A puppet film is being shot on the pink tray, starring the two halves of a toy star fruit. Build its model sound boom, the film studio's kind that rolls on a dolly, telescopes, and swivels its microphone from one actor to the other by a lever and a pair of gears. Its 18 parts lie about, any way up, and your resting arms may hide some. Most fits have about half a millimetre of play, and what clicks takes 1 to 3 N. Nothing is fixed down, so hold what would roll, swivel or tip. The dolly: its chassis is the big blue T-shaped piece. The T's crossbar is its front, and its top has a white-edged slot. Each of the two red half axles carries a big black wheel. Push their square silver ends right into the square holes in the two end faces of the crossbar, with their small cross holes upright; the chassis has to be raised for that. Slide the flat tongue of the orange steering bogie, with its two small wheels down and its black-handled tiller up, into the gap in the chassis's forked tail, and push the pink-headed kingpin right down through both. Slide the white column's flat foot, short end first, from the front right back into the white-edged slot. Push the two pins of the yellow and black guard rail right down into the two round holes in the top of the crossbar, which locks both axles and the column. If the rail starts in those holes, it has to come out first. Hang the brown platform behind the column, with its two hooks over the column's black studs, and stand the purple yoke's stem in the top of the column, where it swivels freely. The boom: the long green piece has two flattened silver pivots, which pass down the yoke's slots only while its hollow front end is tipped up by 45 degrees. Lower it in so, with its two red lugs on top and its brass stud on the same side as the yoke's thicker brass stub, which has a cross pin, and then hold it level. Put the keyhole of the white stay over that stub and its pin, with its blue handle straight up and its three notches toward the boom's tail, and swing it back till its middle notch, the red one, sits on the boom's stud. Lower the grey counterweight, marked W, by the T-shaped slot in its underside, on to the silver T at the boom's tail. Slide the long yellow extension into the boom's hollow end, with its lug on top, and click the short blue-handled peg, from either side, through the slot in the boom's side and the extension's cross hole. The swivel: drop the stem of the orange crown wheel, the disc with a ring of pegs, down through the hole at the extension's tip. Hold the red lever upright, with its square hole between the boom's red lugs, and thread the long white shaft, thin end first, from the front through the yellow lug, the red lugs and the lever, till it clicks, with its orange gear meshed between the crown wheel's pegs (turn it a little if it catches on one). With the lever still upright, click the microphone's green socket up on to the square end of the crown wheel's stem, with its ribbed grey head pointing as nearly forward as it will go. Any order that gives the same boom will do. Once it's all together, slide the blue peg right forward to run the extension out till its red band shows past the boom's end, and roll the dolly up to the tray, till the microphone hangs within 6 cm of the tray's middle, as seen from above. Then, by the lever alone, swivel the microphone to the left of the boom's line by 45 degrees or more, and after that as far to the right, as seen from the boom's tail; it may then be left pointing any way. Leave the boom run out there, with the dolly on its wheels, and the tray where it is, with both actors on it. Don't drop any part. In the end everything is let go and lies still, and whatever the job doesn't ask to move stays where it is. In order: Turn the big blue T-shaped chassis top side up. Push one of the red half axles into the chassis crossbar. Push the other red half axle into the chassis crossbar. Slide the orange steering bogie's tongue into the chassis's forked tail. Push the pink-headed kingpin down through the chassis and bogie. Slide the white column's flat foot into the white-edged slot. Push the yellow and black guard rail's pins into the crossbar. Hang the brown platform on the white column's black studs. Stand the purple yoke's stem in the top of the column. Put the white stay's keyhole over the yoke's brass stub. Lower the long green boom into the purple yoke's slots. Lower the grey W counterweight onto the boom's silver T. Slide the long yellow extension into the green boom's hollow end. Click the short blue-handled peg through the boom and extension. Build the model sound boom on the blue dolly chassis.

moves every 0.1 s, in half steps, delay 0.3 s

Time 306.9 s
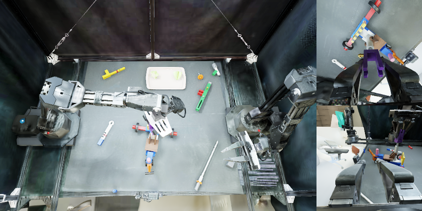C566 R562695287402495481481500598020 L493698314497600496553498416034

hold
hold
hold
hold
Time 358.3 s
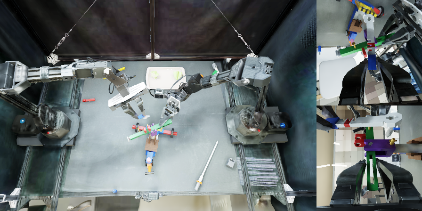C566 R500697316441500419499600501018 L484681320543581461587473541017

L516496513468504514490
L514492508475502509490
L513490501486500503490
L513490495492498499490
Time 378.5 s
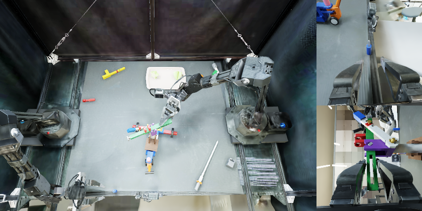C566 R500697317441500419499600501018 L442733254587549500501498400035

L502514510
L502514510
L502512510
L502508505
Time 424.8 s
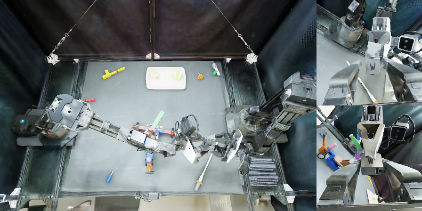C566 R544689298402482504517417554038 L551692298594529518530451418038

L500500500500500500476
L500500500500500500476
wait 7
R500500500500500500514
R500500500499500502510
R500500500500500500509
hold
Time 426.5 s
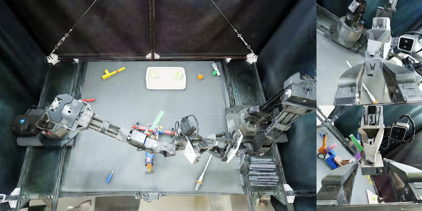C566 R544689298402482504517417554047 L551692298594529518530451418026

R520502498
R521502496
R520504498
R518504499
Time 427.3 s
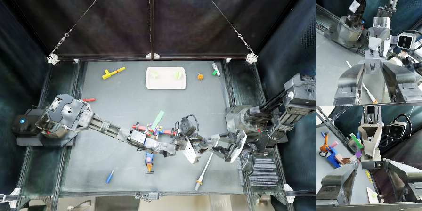C566 R549690298402483505517418554047 L551692298594529518530451418026

R514504497
R513504499
R514504497
R512502498
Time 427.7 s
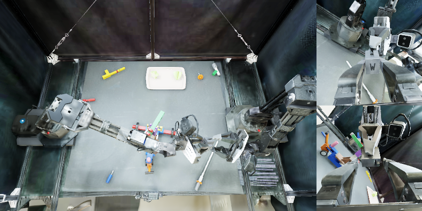C566 R550690298402483505517418554047 L551692298594529518530451418026

R512502498
R512502498
R513502499
R513502499
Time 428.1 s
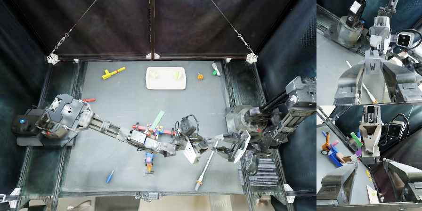C566 R552691298402483505517418554047 L551692298594529518530451418026

R510502498
R504502500
hold
hold
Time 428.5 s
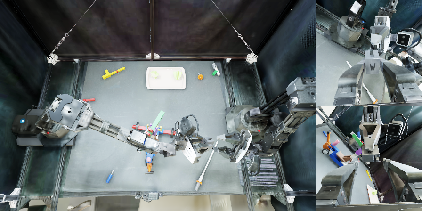C566 R554691298402483505517418554047 L551692298594529518530451418026

hold
L488500497498500504490
L476500496499498508490
L466496494499498508490
L461482490497498507490
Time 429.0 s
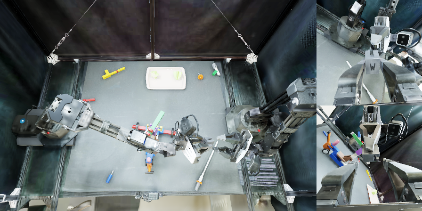C566 R554691298402483505517418554047 L550692298594529518531451419026

L465474485
L464476482495500507490
L462478482495500511490
L459478484494498515490
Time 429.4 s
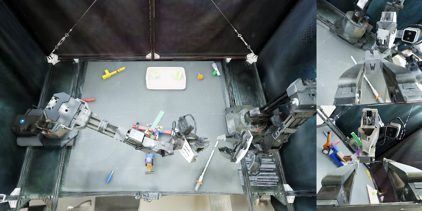C566 R555691298402482505517417554047 L546695299592535520536452420026

L459480484494496515490
L458484482492496514490
R489500504 L462484482493498512490
R479500508503502499500 L465484485495500511490
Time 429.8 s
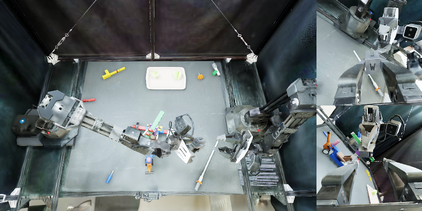C566 R555691298402482505517417554047 L541694298588542521541453422026

R469502515505506498500 L470482485496500509490
R465504515506508496500 L470484485496500509490
R465502515506508496500 L470484485494500508490
R465502515506506496500 L470482485494500508490
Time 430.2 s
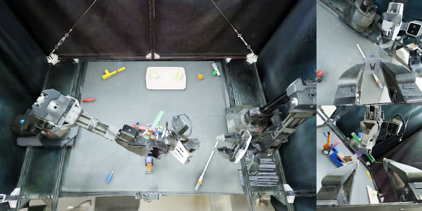C566 R553691299402482504517417553047 L536694297584550522547454425026

R465502515506506496500 L471484487496500509490
R468500514504506495500 L473484486496500509490
R468500514506506496489 L472486484496500509490
R468500514506508496489 L474478484495500507490
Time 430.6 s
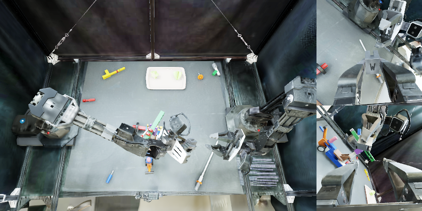C566 R547692301401484507517415549047 L532693297580556522552455427026

R466500514506508496493 L472476484495500507490
R466500514504508495500 L475474483495500507490
R465498511503508497500 L475474483495500507490
R464498508503508497500 L477474483493500506490
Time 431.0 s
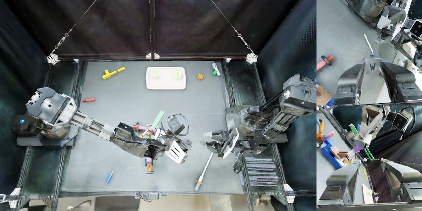C566 R543693303401486509516412545037 L529695297575562523556458429026

R463496510503508497500 L475474483493500506490
R464498508505508498500 L477472483495502507490
R472498505506510496500 L472474484494500508490
R479496504509512495500 L467474481493500510490
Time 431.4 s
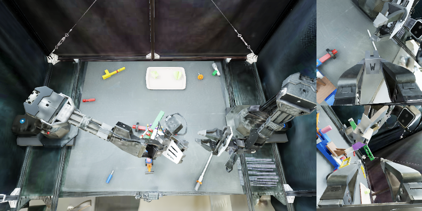C566 R537694306401489513515410540037 L524695296570568523561460431026

R484496502511512494500 L465474480493498512490
R483496504509512493500 L463474480492498514490
R483496504509512493500 L464476482493500512490
R485494504509514495500 L464478482493500512490
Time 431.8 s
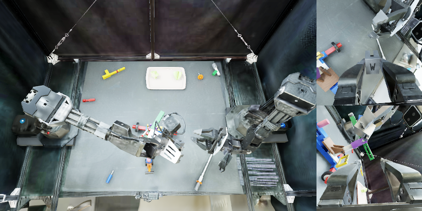C566 R533694307402491517515407535037 L520694295565573522565463433026

R485492504509514495500 L464478482493498512490
R486494503509514495500 L462476482492498514490
R486496503509514493500 L460476481492500514490
R486496503509514493500 L462478482491500511490
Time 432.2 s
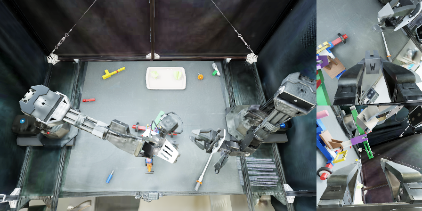C566 R531694308403494523512404526037 L514694294557580521570467437026

R481496505507512494500 L463480484493498512490
R475496509509514495500 L463478484493498512490
R470498509509514493500 L461480483492498514490
R467496510509514493500 L462480482492500514490
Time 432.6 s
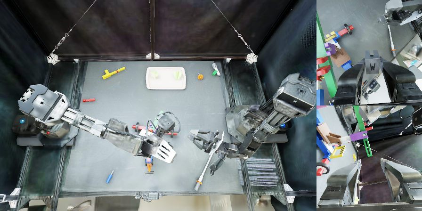C566 R530695309405496530509402517037 L508693293546586519576473441026

R468496508509512495500 L464480482492500514490
R466496509506510496500 L468482484493500512490
R463496510505510498500 L471480485494500508490
R460496511505508498500 L475484487494500508490
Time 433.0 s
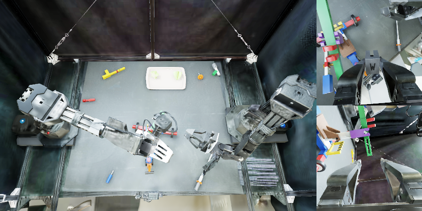C566 R526695310407498536506401510037 L502693292538591518580478444026

R460496511505508498500 L475482487495500507490
R460494511505508498500 L476482490495500507490
R461494509505508498500 L475484487494500508490
R461494509505508498500 L477482488492500508490
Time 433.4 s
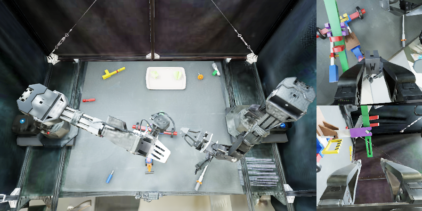C566 R521696313409499541503400504037 L497692291529594515582483446026

R461494509503506497500 L476484490494500508490
R460492511503506499500 L475486492494498508490
R460492511 L473486493494498508490
R460492511502504501500 L473486493493498510490
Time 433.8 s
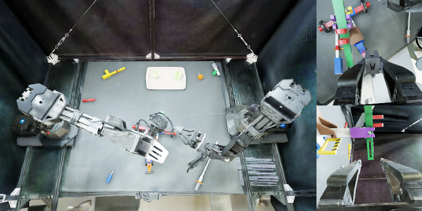C566 R516697315410500545500400499037 L494692290524596513584486447026

R462490512 L473486493493498510490
R462490512502504501500 L474486495493496510490
R465490511 L476488494494496508490
R467488510502504501500 L478488495495496507490
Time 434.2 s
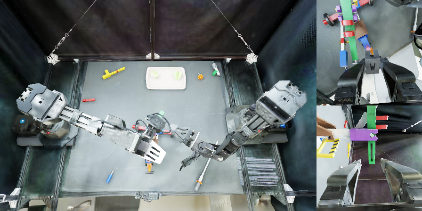C566 R511697317412500547498400497037 L490692288517598511585491449026

R473488508 L485486495496498505490
R481488505 L483486495497498503490
R487488501 L482488497495498502490
R490486502 L482490497495498502490
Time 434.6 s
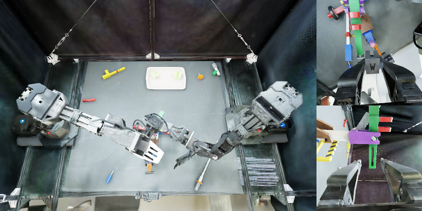C566 R506698319413501548497400495037 L485692288510599509587496450026

R491486501 L479494498496498505490
R491486501 L478498499498498506490
R489486500 L478498499
R492490503 L481498498498498504490
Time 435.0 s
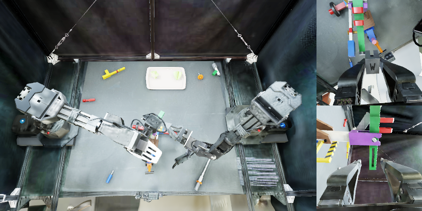C566 R505698319413501549496400495037 L483691287508599507587497451026

R496490500 L482498497498498506490
R498494499 L482498497
R500496500 L484502497
R500496500 L487506499
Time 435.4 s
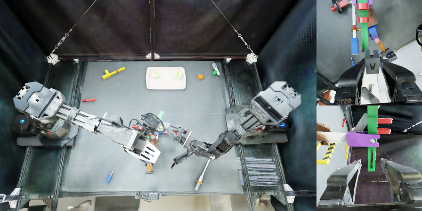C566 R504697319413500549497400495037 L482691287506600507588498452026

L488506497
L488508497
L490506498
L489506495
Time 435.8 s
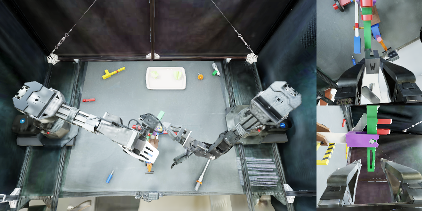C566 R504697319413500549497400495037 L480692287504600507588500452026

L489506495
L489502495
L489500495
L491498496
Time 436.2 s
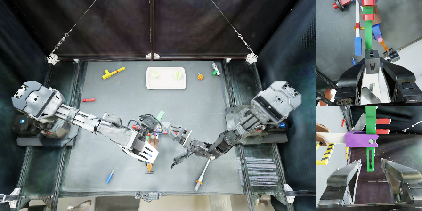C566 R504696319413500549498400495037 L479694287504600507588500453026

L492496494
L491496496
L492496494
L493498495
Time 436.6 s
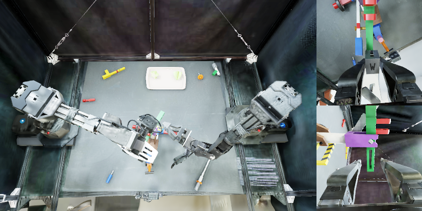C566 R504696319413500549498400495037 L479694287504600507588500453026

L497500497
L497502497
hold
hold
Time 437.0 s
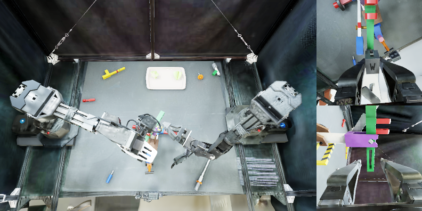C566 R504696319413500549498400495037 L478694287504600506588500453026

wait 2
R494498504
R488498508
R483498510
R484500513
R486502512502502501500
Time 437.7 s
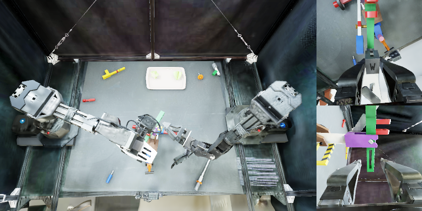C566 R504696319413500549498400495037 L478694287504600506588500453026

R488504508
R487506510
R488508508
R487508510
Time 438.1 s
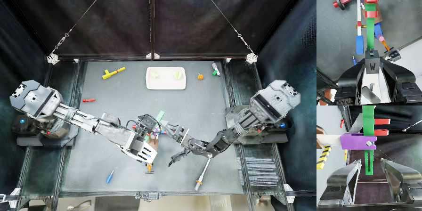C566 R501695321413499549499400496037 L478694287504600506588500453026

R488510508
R488510508
R491508507
R492508508
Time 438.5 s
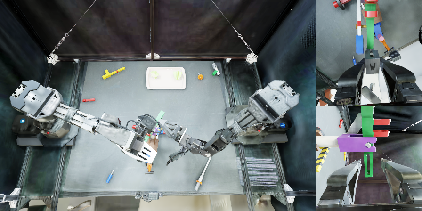C566 R499695322413498549499400495037 L478694287504600506588500453026

R491508507
R488510508
R488508508
R488508508
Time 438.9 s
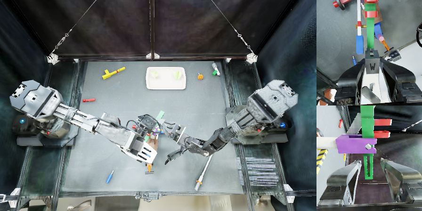C566 R498695323413498549499400495037 L478694287504600506588500453026

R488508508
R493510506
R496510505
R497510501
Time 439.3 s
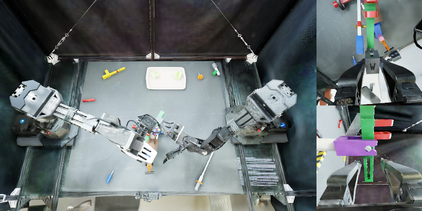C566 R496695323413498549499400496037 L478694287504600506588500453026

R497510503
R497510501
R499506502
hold
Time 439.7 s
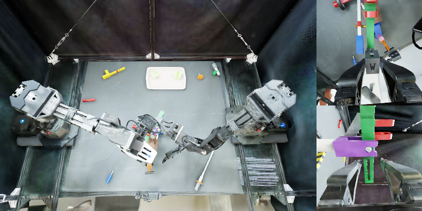C566 R496695324413498549499400496037 L478694287504600506588500453026

hold
hold
hold
R500500500500500500464
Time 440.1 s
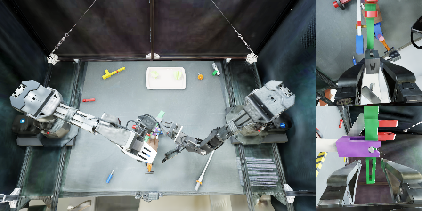C566 R495696324413499550498400495037 L478694287504600506588500453026

R500498500499500502464
R500500500500500500477
R500500500500500500483
R500498500500500500483
R500500500500500500483
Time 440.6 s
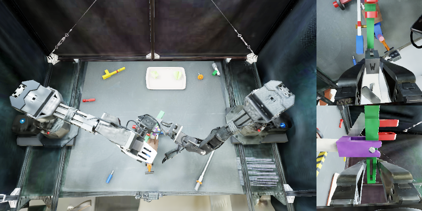C566 R495696324413499550498400495018 L478694287504600506588500453026

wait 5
L501502498499500497490
L501502498
L500502500
L497506501
L499506502
L500506500
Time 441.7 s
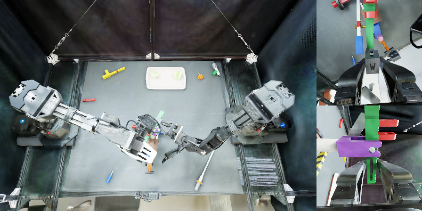C566 R495696324413499550498400495018 L478694287505600506588499453026

L500504500
L500504500
L500506500
L500506500
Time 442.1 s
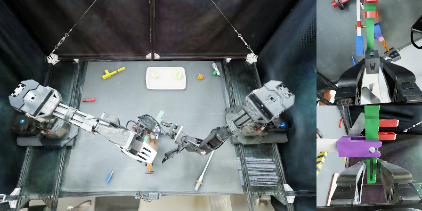C566 R495696324413499550498400495018 L478695287505600506588498453026

L500506500
L500506500
L500508500
L502512501
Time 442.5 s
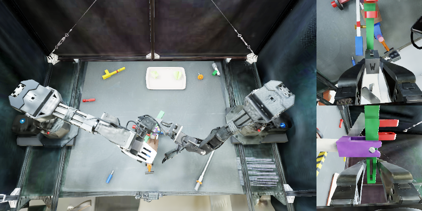C566 R495696324413499550498400495018 L478695287505600505588498453026

L499516502
L501516503
L502512501
L502508501
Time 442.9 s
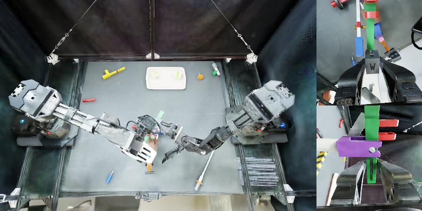C566 R495696324413499549498400494018 L478696287505600505588498453026

L502506501
L504506502
L502506501
L502506501
L503506499
L502504501
hold
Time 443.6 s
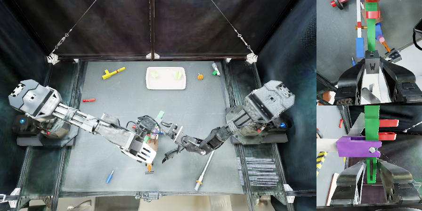C566 R495696324413499549498400494018 L478697287505600505588498453026

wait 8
L503506499
L502512501
L502518501
L501518498
L499512502
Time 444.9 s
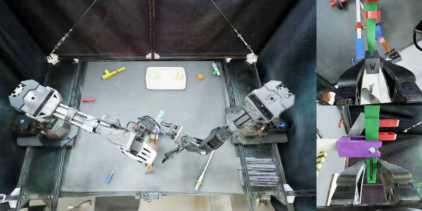C566 R495696324413499549498400495018 L478698287505600506588498453026

L500512500501498503490
L499516502
L498512499
L499506502
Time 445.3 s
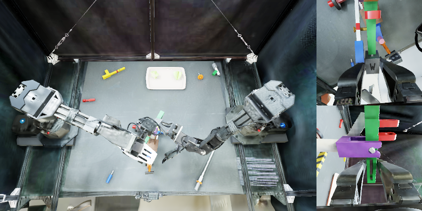C566 R495696324413499549498400495018 L479701287505600506588498453026

hold
hold
L498504499
hold
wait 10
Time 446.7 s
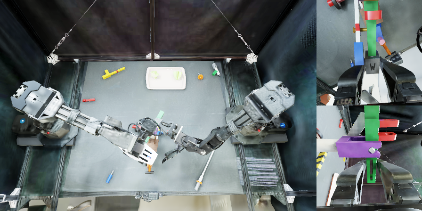C566 R495696324413499549498400494018 L479702287505600506588499453026

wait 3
L500502500500500500519
L500500500500500500519
L499500502500500500516
L500494500
L499494502
L501492498
L501494498
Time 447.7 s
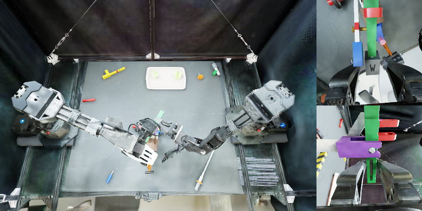C566 R495696324413499550499400495018 L479703287504600506588500453043

L501468498
L501444498
L499412493
L499392493500498496500
L496378494502490496500
L495372491503482497500
